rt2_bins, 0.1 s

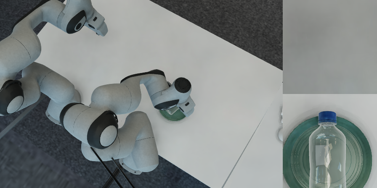R 270 -284 141, -1 -3 -100, -32 -95 3, 78. L 332 254 305, 3 3 -100, -2 -100 -3, 78. Camera -76 -305 1414, 22 15 -96, 53 -85 -1

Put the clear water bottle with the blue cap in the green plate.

0 128 128 128 127 128 128 0 128 128 128 128 128 128 0
